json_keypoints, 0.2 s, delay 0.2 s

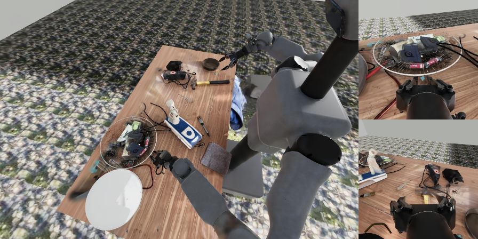R 293 -462 208, 76 28 -59, 35 -94 1, 88. L 605 226 9, 74 -27 -61, -34 -94 0, 24. Camera 369 441 824, 13 -52 -84, -97 -25 0
{"right": {"points": [201.4, -495.2, 278.5, 273.7, -411.3, 207.6, 311.6, -512.2, 208.7]}, "left": {"points": [515.6, 258.5, 82.6, 597.2, 205.5, 9.1, 612.2, 246.4, 9.2]}}

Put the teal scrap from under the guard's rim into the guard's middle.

{"left": {"points": [515.9, 259.3, 82.2, 601.4, 217.4, 8.5, 608.2, 236.3, 8.4]}}
